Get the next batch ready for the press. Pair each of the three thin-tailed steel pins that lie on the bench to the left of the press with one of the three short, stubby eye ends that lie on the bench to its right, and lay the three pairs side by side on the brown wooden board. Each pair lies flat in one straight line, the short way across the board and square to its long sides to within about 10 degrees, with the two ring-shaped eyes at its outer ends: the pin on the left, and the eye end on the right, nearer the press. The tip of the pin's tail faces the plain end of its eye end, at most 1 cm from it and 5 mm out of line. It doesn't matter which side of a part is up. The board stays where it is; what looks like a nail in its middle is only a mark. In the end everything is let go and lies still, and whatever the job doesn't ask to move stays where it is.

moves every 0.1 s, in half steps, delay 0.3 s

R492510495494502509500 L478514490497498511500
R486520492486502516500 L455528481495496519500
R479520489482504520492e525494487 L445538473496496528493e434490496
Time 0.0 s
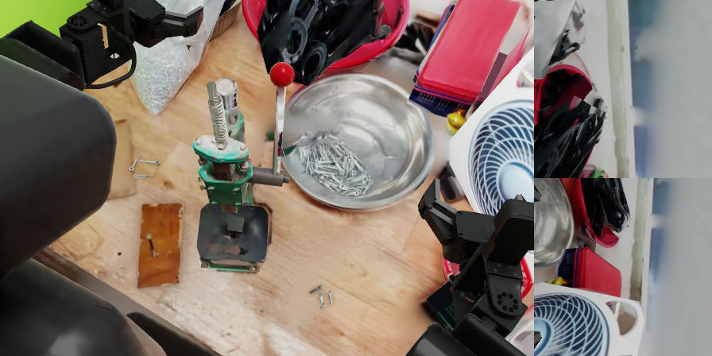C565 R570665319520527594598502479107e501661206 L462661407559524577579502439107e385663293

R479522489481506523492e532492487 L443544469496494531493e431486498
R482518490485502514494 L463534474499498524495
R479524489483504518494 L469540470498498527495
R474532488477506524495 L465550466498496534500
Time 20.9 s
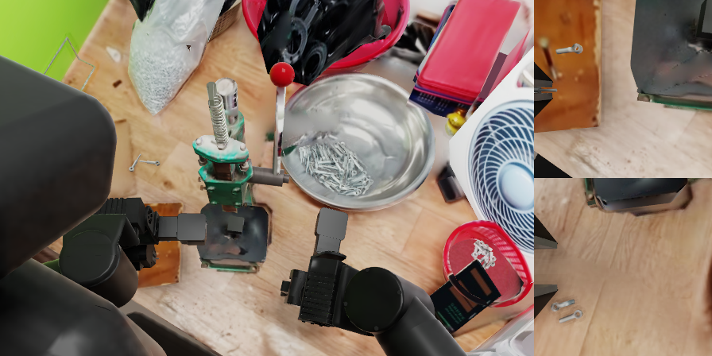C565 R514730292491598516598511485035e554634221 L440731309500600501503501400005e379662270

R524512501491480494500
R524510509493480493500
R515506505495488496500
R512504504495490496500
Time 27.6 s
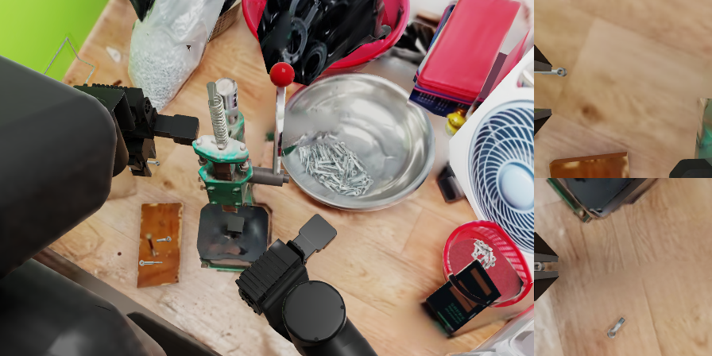C565 R494728290500600506566505425009e536650215 L434733361500600499488499401036e379659304

R416500509501532506492 L502502511
R443502503499520503492 L501500506
R443504507498520504492
R439506519499528503492
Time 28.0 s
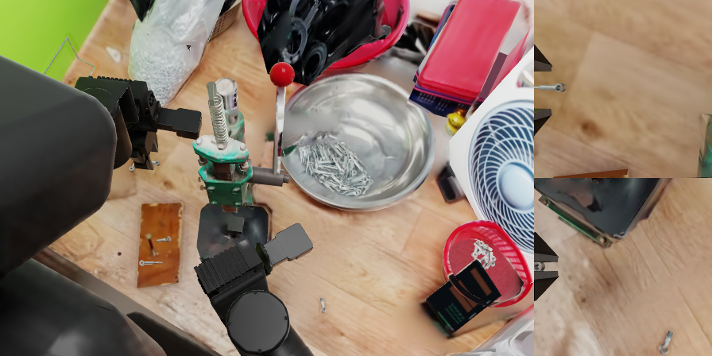C565 R480727293499600508545508411009e523657215 L435734364499600500487499401036e381658307

R438504515500520504492
R441510515500520504492
R445512525501524502492
R439510526500522504492e441510534
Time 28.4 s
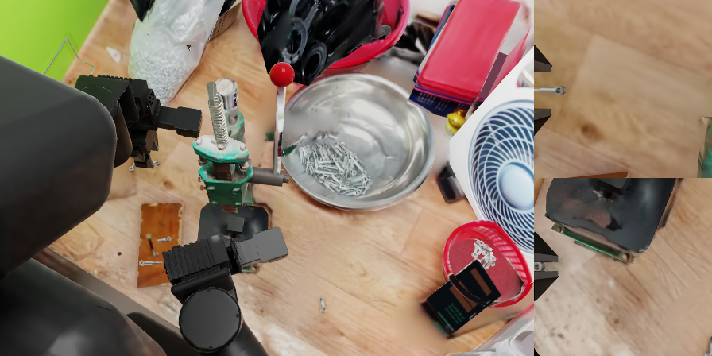C565 R469727297499600509530509405009e509662217 L435734364499600500487499401036e381658307

R452512525500518504492e458506535
R466510526501512502492
R474508523500510500492
R478506518500508500492
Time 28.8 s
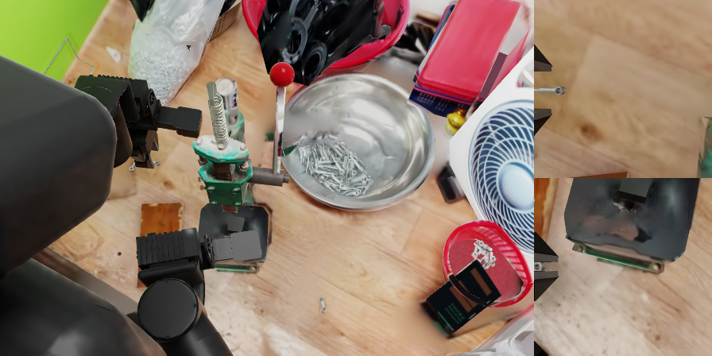C565 R460729302499599510514510402009e499664222 L435734364500600500487499401036e381658307

R482504513503506501492e494500525
R486504511503506501492e504500526
R489504512500504500492
R489504512500504500492
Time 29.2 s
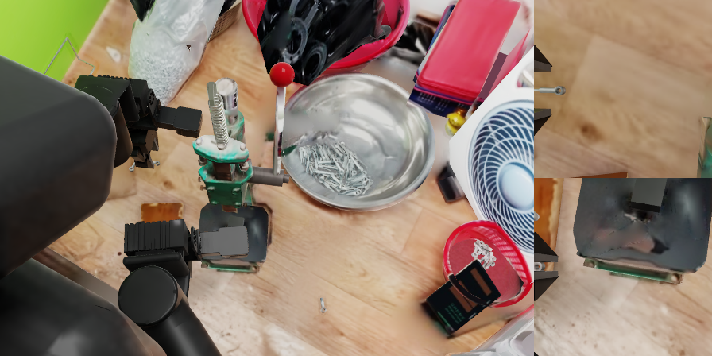C565 R456731306499599511507511401009e494664227 L435734364500600500487499401036e381658307

R487504510500504500492
R488504507500504500492
R493502504e506500517
Re513500513
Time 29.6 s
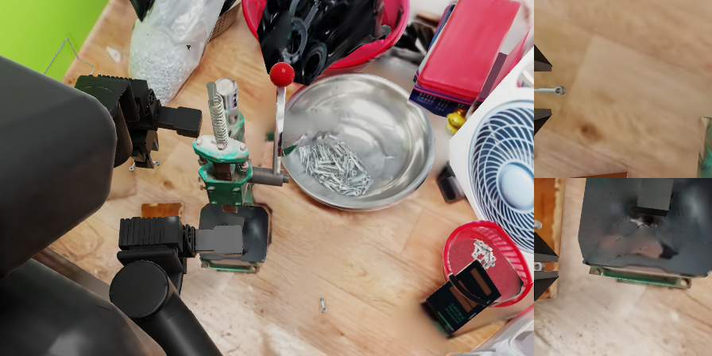C565 R454732308499599511504511401009e493664230 L435734364500600500487499401036e381658307

hold
hold
hold
hold
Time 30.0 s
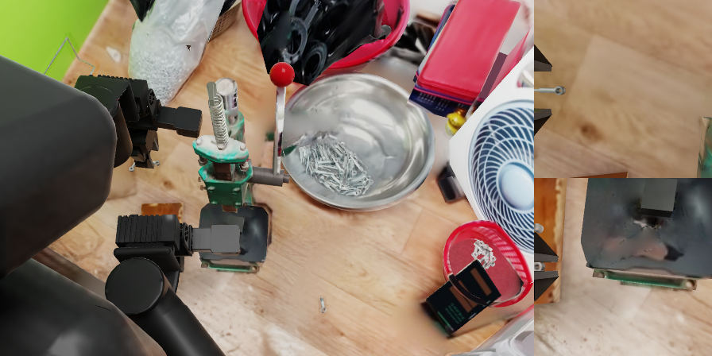C565 R453732309499599512503512401009e493664232 L435734364500600500487499401036e381658307

R499504498 L512510497499502498489
R502508499 L526518496499504498489
R502514499 L520520495500502500492
R500518500 L510518496
R500516500e513498518 L501516497
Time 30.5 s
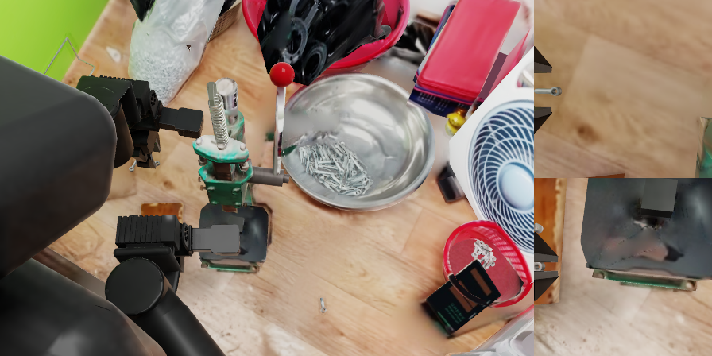C565 R453732309499599512503512401009e493664232 L437736364500600499486499401027e383658307

R500512500e517498520 L501514497
R505506504 L501508497
R504502502 L501504497
R501502502500502500514 L500502500500500500475
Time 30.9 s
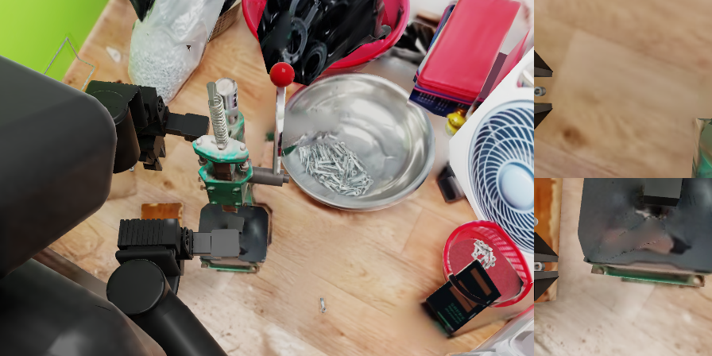C565 R453736309499599511503511401009e494664234 L438739364500600500486500401025e385659307

R501500502500502500509e508498509 L500502500500500500475e495496508
R501500502500500500506e508498509 L502500499500500500485e495496508
R502498503 L499500498500500500492
L499500498500500500492
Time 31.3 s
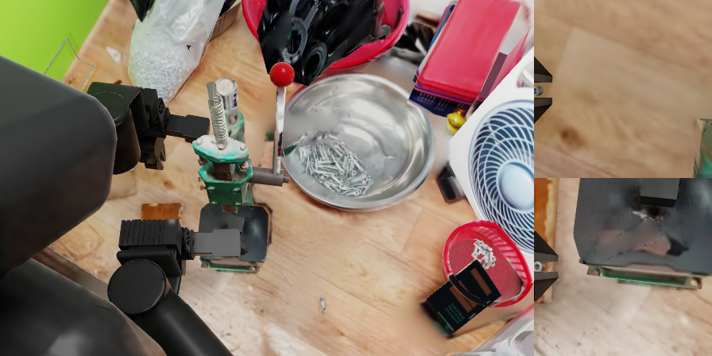C565 R453736308499599511502511401016e495663235 L438739364500600500486500401009e385659307

L499502498500500500492
R500476500 L499476498
R499452498 L499448498
R499466503 L498462501
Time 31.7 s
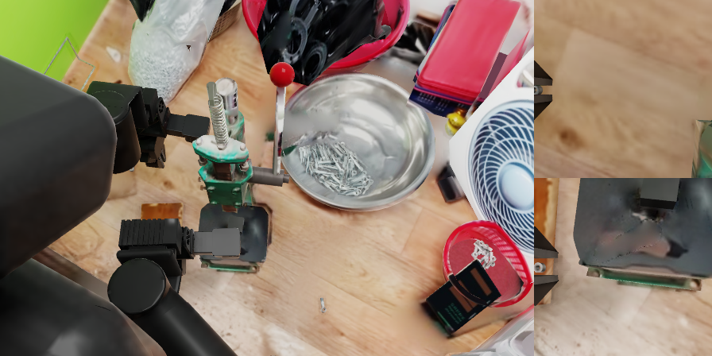C565 R454736309500599512503512401017e496663235 L438739364500600500486500401009e384658308

R499490503 L498490501
L498502497
hold
hold
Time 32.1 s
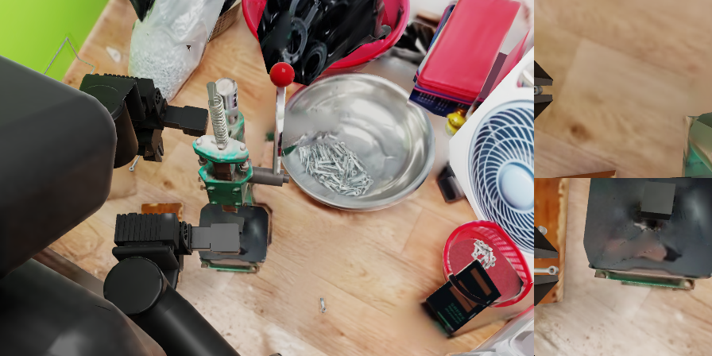C565 R454730309499599512503512401017e499663235 L438733364500600500486500401009e382658307

R516500476499490498500 L494496468501492494492
R532498452499480498500 L489490441505484490492
R527500460499486498500 L490496450503488493492
R528498462499484498506 L489500448502486492492
R536494456499474498506 L489496441506480487492
R547498454498474497500e579482475 L488498427506480487492
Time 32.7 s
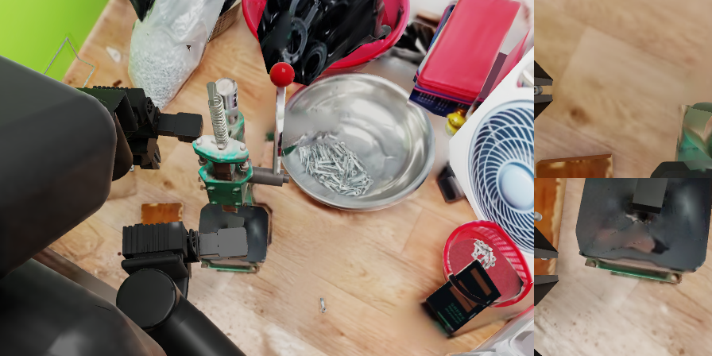C565 R458730303500599511511511401017e506663231 L437732356505600502493503400009e378660300

R553494460500472496500 L488502423504474488492
R558492464502466496500 L489502422503470486492
R546494476501476497500 L494504440500478488492
R551494480500476496506 L493506443500476488492
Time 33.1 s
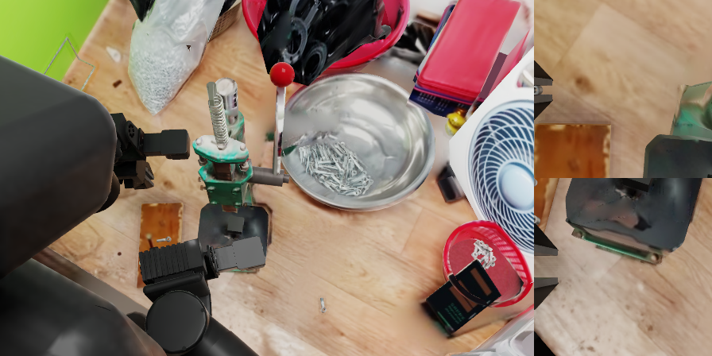C565 R466729294499600510530510405022e518660226 L435730346512599510509509401009e374661287

R557492479501466497506 L491504444503468486492e498492417
R548496487501478497505 L496506451498478489492e493492448
R547496492501478497505 L493504458496476490492
R551496487499466498500 L494502459500466488492
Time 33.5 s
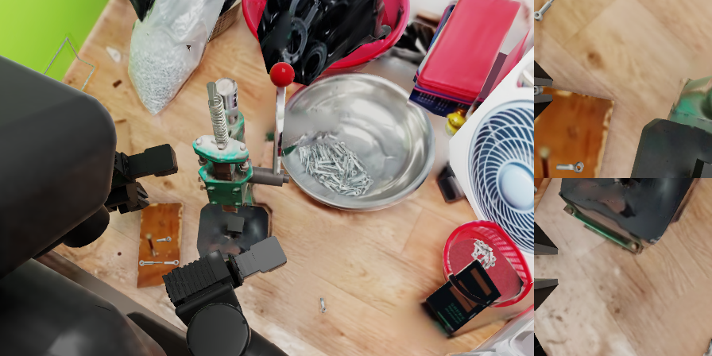C565 R476728289499600509550509414027e532654223 L434731335519597516529510405009e373661271

R573498488499462494505 L495508447496462486492
R569498493501462494500 L496508448494462487492e522480425
R566500497500462496500 L496506455493460488492e515480444
R566500497500462496500 L496502463493462488492
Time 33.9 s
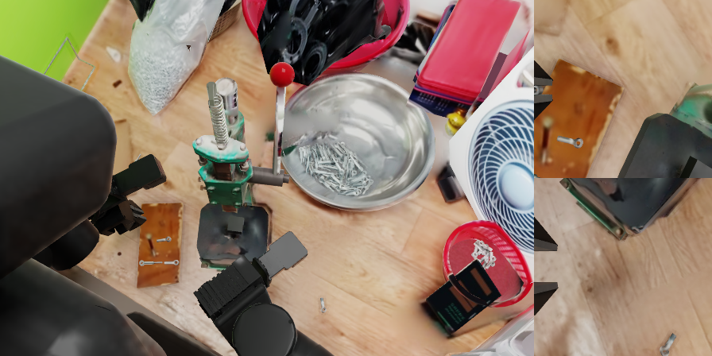C565 R487728285498600508568507427032e543645222 L434731327523595520548507413009e376659257

R566502499500462496500 L495502470493462488492
R564506498497464495500 L493502474492462491492
R559508501499464494500 L494500478492462491492
R556508503500464496500 L493500481492462491492
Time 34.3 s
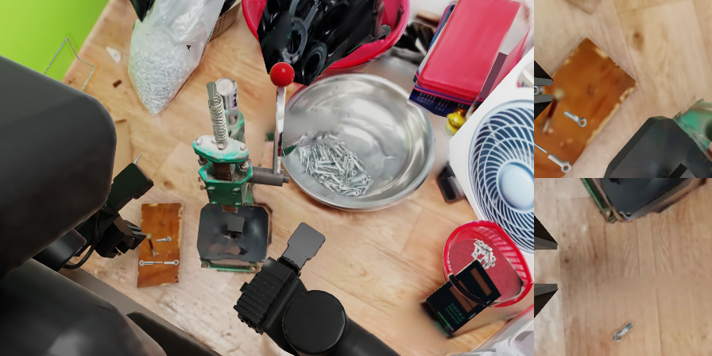C565 R498728284498600507586505449034e552637223 L434732319526594522571497429009e378655247

R549508503498468497500 L489502483490462492492
R549508503497470495500 L491502485489462493492
R539508502496472498500 L492504486489464493492
R537508503496474498500 L493504485489464493492
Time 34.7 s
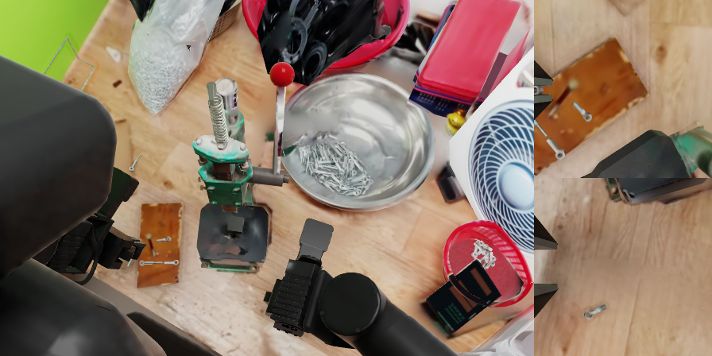C565 R509730283499600505596503473034e557631226 L435732314527593523587487452009e375653243

R531508504498476497500 L493504485487464494492
R527506502499478498500 L493504485484464493492
R522506501497482499500 L494504487485462495492
R522506501497484499500 L495504489485464495492
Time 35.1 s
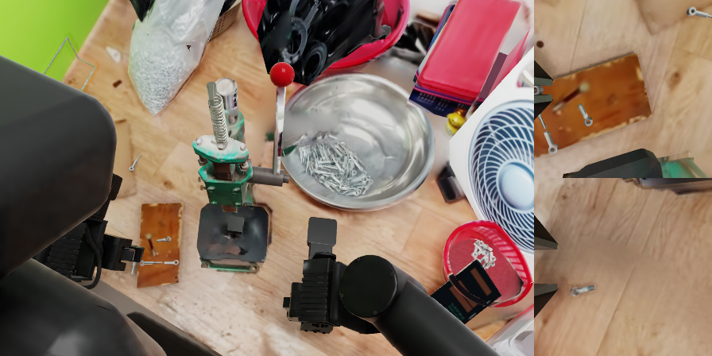C565 R516732283500600502600500493034e558628230 L435732311527594522595478478009e373651241

R515506502499486498500 L498504485485464495492e485492495
R515506502499488498500 L499504487485464495492e487492494
R510504501498490501500 L499504484485466495492
R508502502498492501500 L502502487485466495492
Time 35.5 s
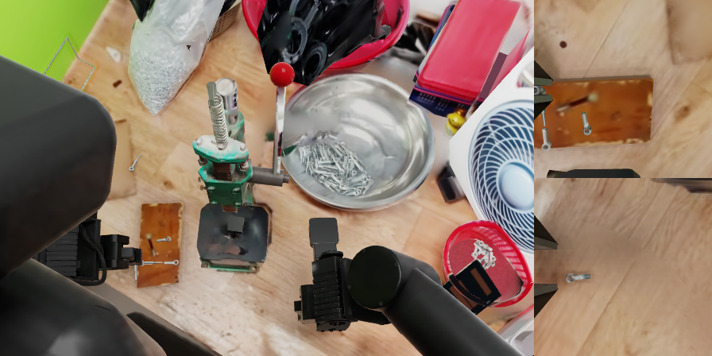C565 R520733283500600501600500505034e559627232 L434732310525595520596473508009e372650240

R506502501500494500500 L503500486483464496492e493496497
Re496506498 L502500487483464496492e491498501
L503500489483466496492
L503502489482466497492
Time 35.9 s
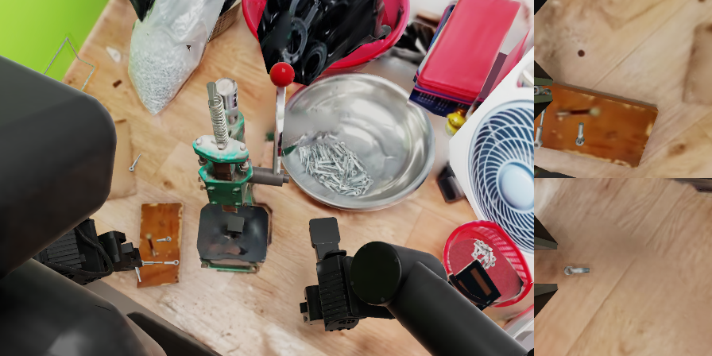C565 R522733283500600500599500511034e559627233 L434732308524596516589472536009e372648238

L505500490482464497492e499502503
L506498491485464498492e496502505
L507498493486466500492
L507498493485466498492
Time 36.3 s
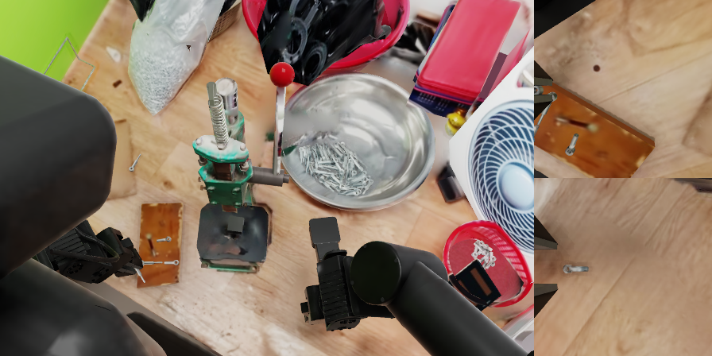C565 R522733283500600500599500511034e559627233 L434732306522597510575476561009e372648237

L509498495485466498492e502508511
L507498496484466501492e501512516
L507498496484466501492
L508496497484466501492
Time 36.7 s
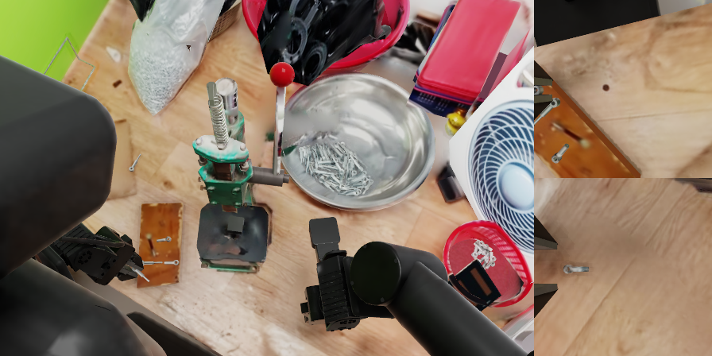C565 R522733283500600500599500511034e559627233 L434732304521598504556484581009e373649238

L510496496484466501492e510516520
L511496498484464501492e507518526
L509498499483466503492
L509498499484466505492
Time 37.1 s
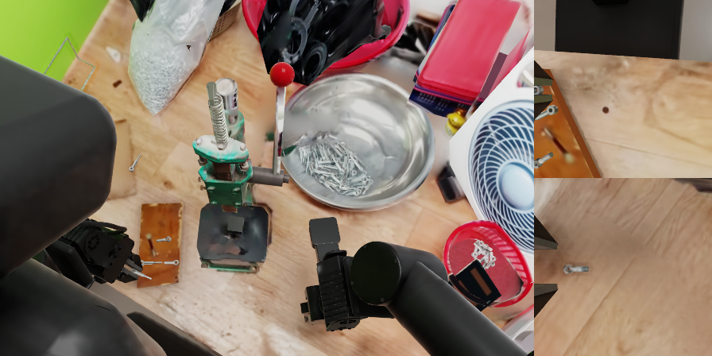C565 R522733283500600500599500511034e559627233 L435731303519598498533496594009e375651240

L510496501486466504492e514520531
L510496501486466504492e512522538
L508496505492482503492
L508498505
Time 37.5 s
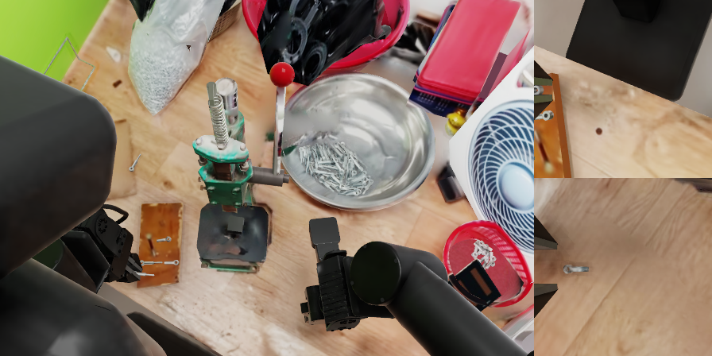C565 R522733283500600500599500511034e559627233 L435731302517598490507509599009e378654244

hold
hold
hold
R502512511499498498491 L503504501
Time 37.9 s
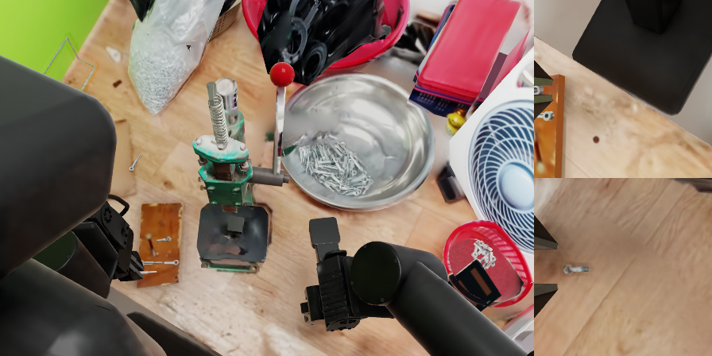C565 R522733283500600500599500511034e558628234 L435731302517598488499512599009e379656248

R501522521499498498491 L504508502
R499522517500500500493 L504512502e480508529
R501518506 L504516502e474510537
R502516499 L499514506
R498514497 L500512504
R498510497 L501508502e482504528
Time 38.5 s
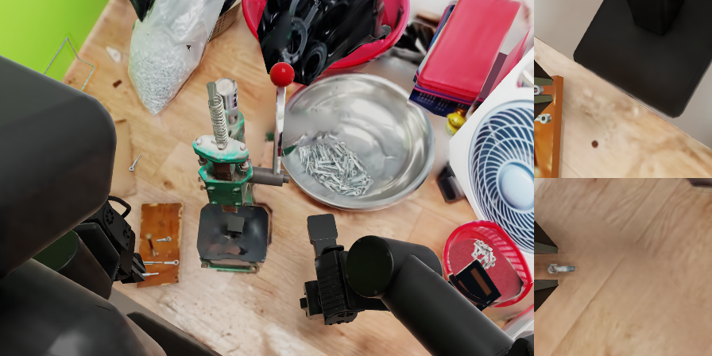C565 R522737286501600500599499512025e557630236 L436733302517598488499513599009e377657251

R499506498 L501504502e475506536
R501502497500500500475 L499500506502504499514
R501502497500500500475 L503498505502502499508
R501502497500500500486 L502498503502500499506
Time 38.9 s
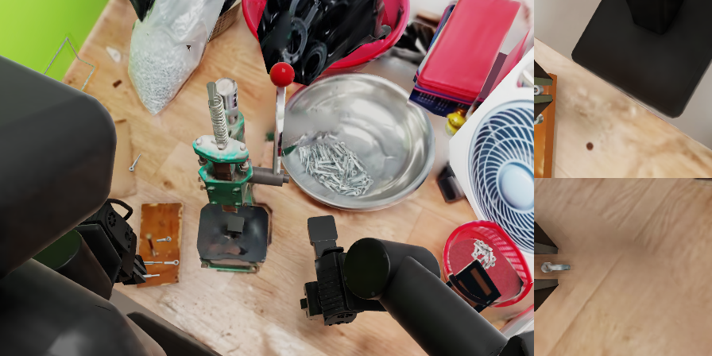C565 R522739286501600500599499512025e556630237 L436735302517598487499513599009e374658255

R499500498498500501492
R499500498498500501492
R499500498500500500492
R499474498 L500476500
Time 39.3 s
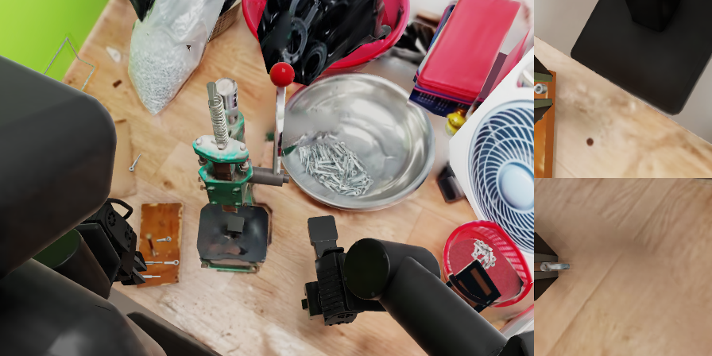C565 R522739286500600500599500512008e556630236 L436735302517598488500512599017e373658257

R499448498 L500452500
R504460507 L502466499
R506484513 L501490497e490502518
R504496507 Le490502518
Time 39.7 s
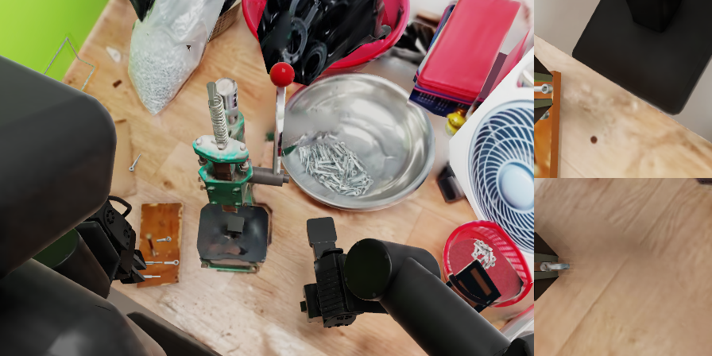C565 R521735284500600499599500512009e557629236 L436730303517598488500512599017e372658258

R503496505 L500500504
R501496506
R501496506
R501498506
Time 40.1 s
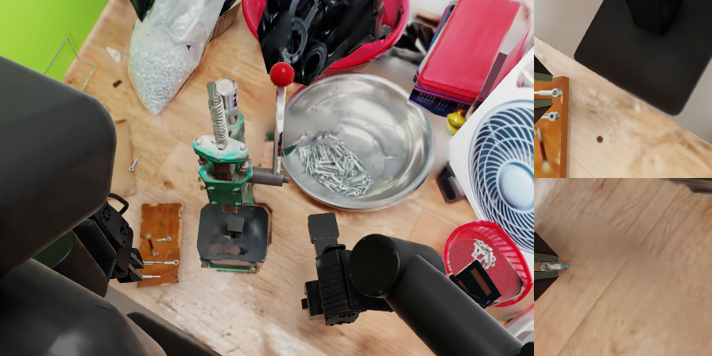C565 R522734285500600499599500512009e558628235 L436729302517598488500512599017e370658259

R500498504
hold
hold
hold
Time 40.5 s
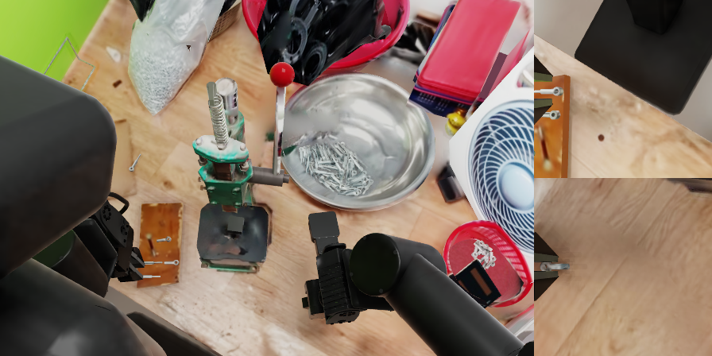C565 R522733285500600500599500512009e558628235 L436729302518598488500512599017e370658260

hold
L492496510503510501500
L484494519507520500500
L481492530512528497507
L480492536513534494507e436484556
L475494536511536495509e433478563
L479492541513536494506
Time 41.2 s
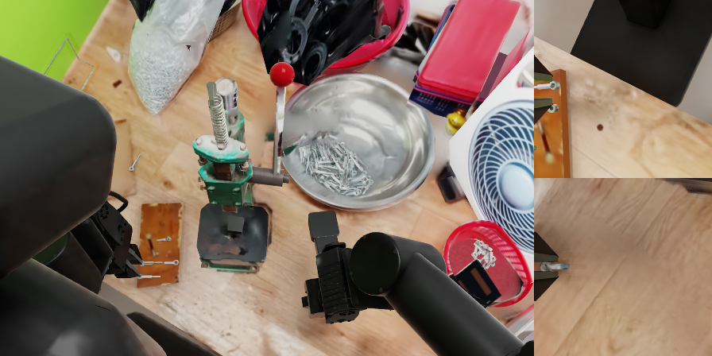C565 R522733286500600500599500512009e558628235 L435728306517598491513507599019e365657264

L484494538512536493509
L484496538511536495506
L485498540510536496507
L490498544510536496500
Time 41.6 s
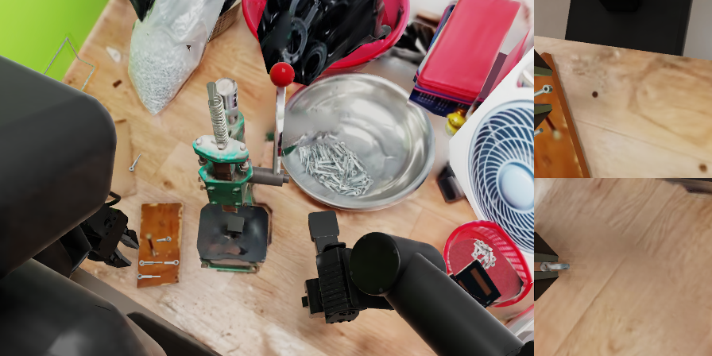C565 R522733286500600500599500512009e558628235 L431728312521598493538499592029e354653274

L488500550510534501500
L491502546508530505500
L493500535507522503500
L495500526505516504500
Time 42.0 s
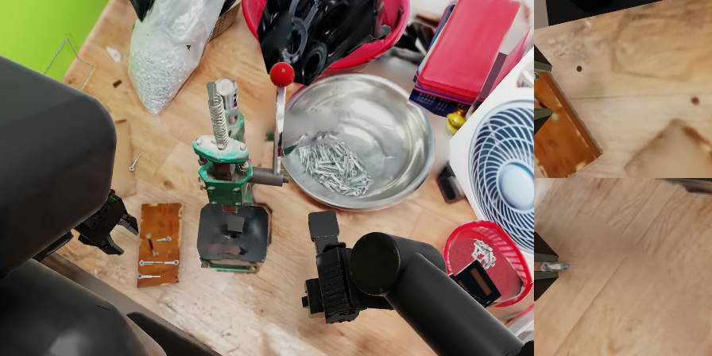C565 R522733286500600500599500512009e558628235 L429728319521598493561493579036e348649284

L495500522503512505500
L497500521503510505500e499494533
L497500518503510505500e499492533
L497498518502510503500
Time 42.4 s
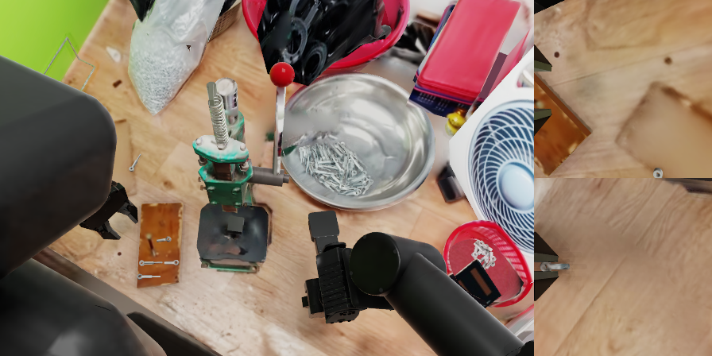C565 R522733286500600500599500512009e558628235 L428728325517598494570492571036e347647291

L497498518502510503500
L496500517503508505500
L497500511502506503500
L500500504
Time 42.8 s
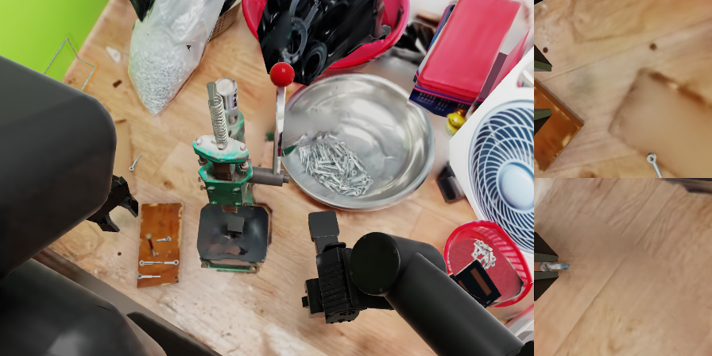C565 R522733286500600500599500512009e558628235 L427728329514599494575493566036e347646296

hold
hold
hold
L501498502e500500500
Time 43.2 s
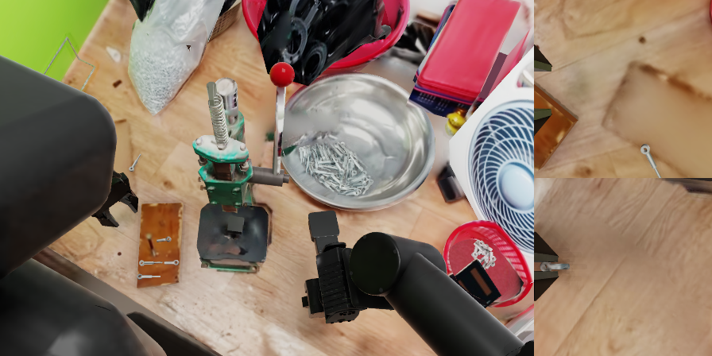C565 R522733286500600500599500512009e558628235 L427728330512599495577494564036e347646297

L509496511503504498500e502502499
L519492523510508494500e506506499
L529488539515512491500e511508498
L534484547518516491500e515512498
L537480557523518491500e518514498
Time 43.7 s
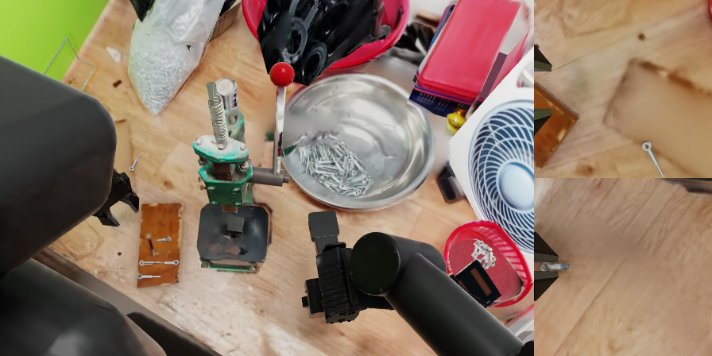C565 R522733286500600500599500512009e558628235 L429727332514599497579491561036e348647297

L543476563524520490500e521516499
L542474564525524491500e524518497
L540474565528526492500e527518498
L535476563527526495500e527518498
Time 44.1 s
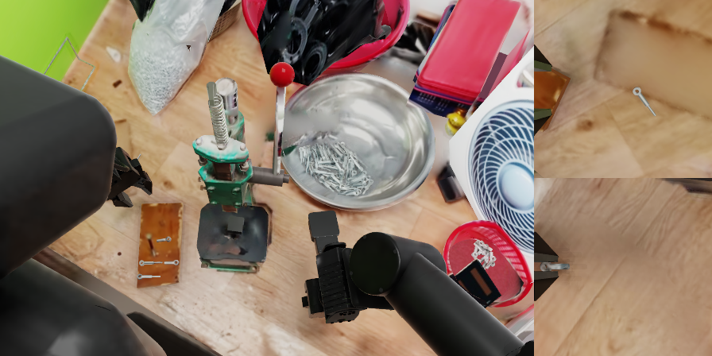C565 R522733286500600500599500512009e558628235 L436724342520597510586478546036e351649297

L527478559525528499500e529518498
L523482556524528501500e532518499
L514488553524528504500e534518498
L506496543519528507500e536518497
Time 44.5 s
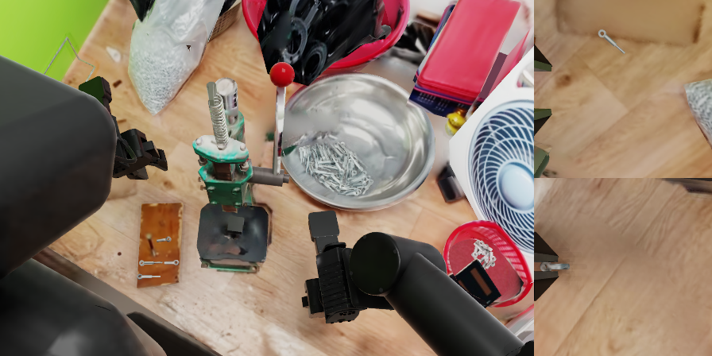C565 R522733286500600500599500512009e558628235 L443719354527594523592468521036e357653296

L495504538516526511500e536518497
L488510531513526513500e536516497
L480516522507524515500e534514498
L472522515502522515500e535514500
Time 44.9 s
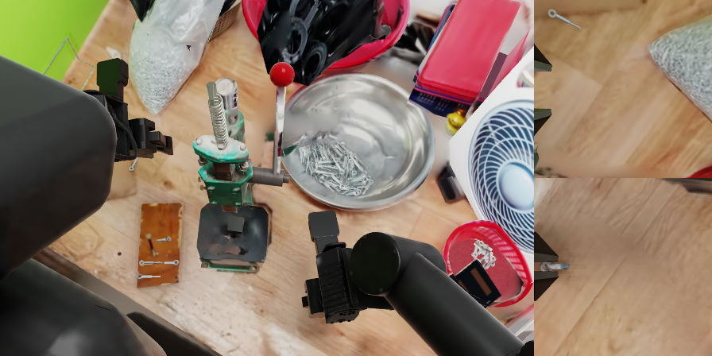C565 R522733286500600500599500512009e558628235 L444719362527591531596473496036e363656296

L465526508499520517500e534512498
L461528498494518518500e534512498
L463528493492516517500e532510499
L459526488491514515500e528508499
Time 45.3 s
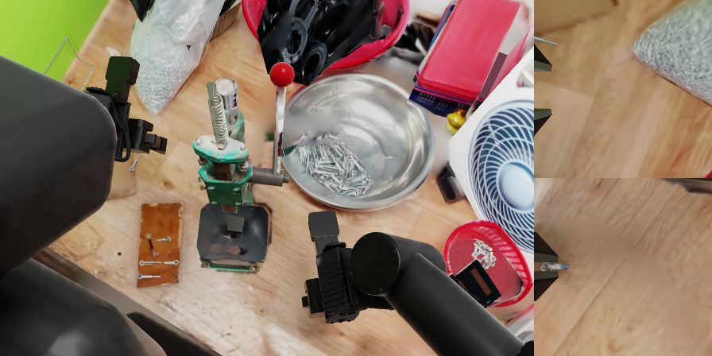C565 R522733286500600500599500512009e558628235 L438724364520594529596486477036e370659296

L462524484490512514500e525508499
L464522480490510514500e523506500
L470518478489508512500e521504499
L475514483489506509500e517504501
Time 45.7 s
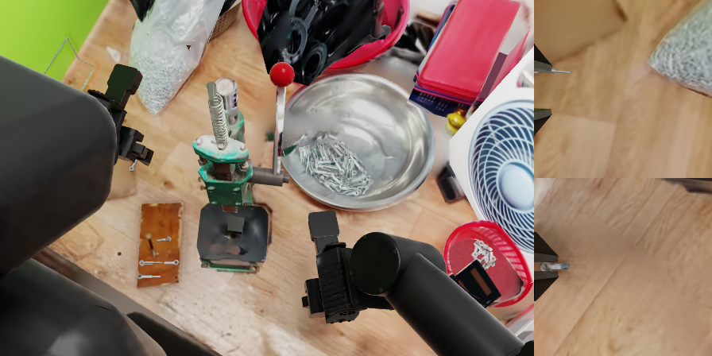C565 R522733286500600500599500512009e558628235 L429730361511597520594497466036e375660295

L481510488491504505500e513502499
L491504494e508502497
Le503500498
hold
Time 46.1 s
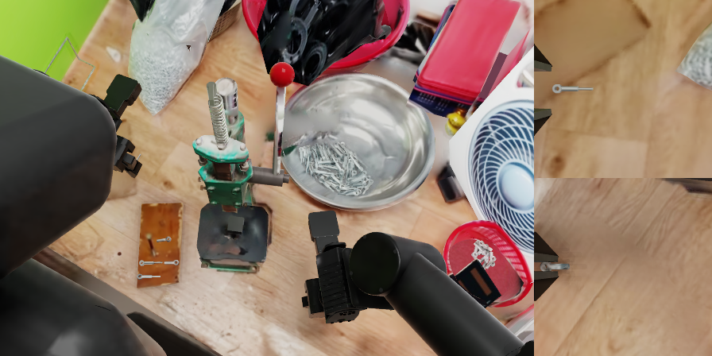C565 R522733286500600500599500512009e558628235 L423734357505599512592501461036e378661295

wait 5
R479498489500490500492
R457496480500480500492
R434496473501472502492
R427496470501470502492
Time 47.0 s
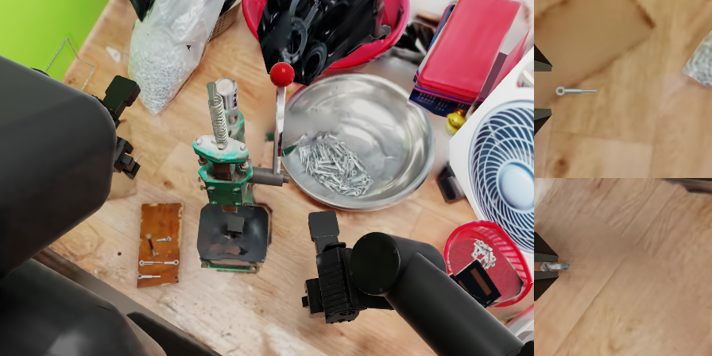C565 R521733285501600500599499514009e558628235 L423734357505599512592500461036e379661295

R434498470499474503492
R433498476499474503492
R430500478500472500492
R430500478501476502492
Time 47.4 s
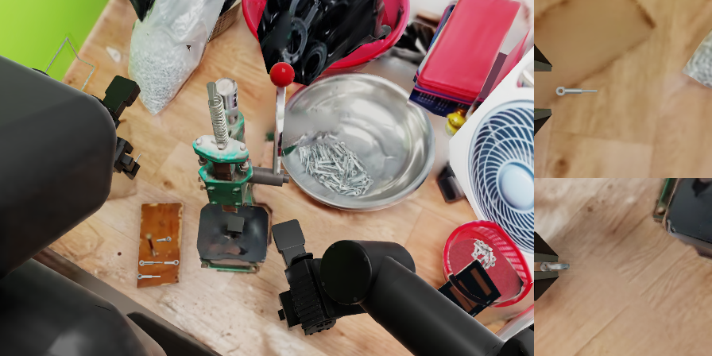C565 R509732281500600501595499532009e556631237 L423734357505599512592500461036e379661295

R431500479501476502492e473530510
R429500480503472501492e468534513
R427498484502476503492
R428500486501476502492
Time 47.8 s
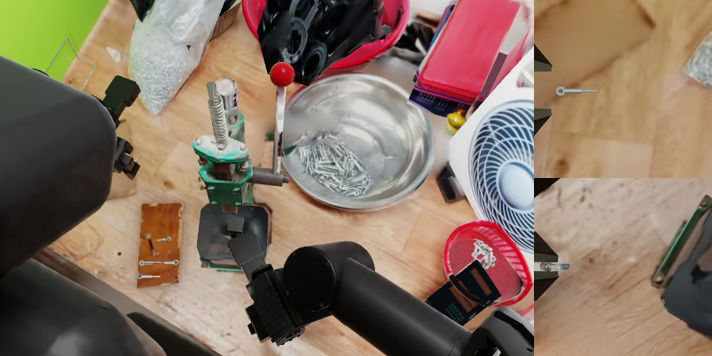C565 R497731278501600502587498549009e552635241 L423734357505599512592500461036e379661295

R424502488501472502492
R430502489501474502492
R435502493502474499492
R430504497502472499492
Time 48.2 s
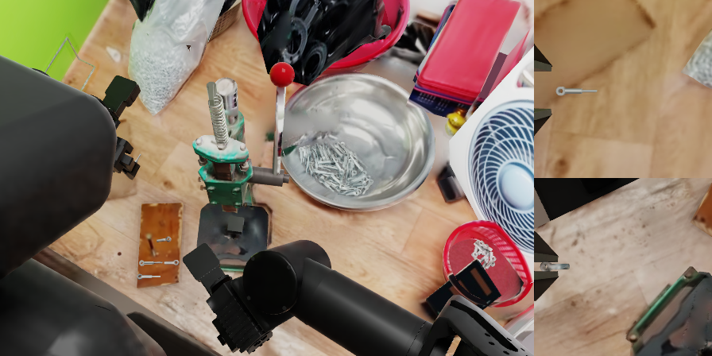C565 R482731276499600505577498564009e545641246 L423734357505599512592500461036e379661295

R435502498501476502492
R437504504503474501492
R433504509502470499492
R444502509500476500492e454496559
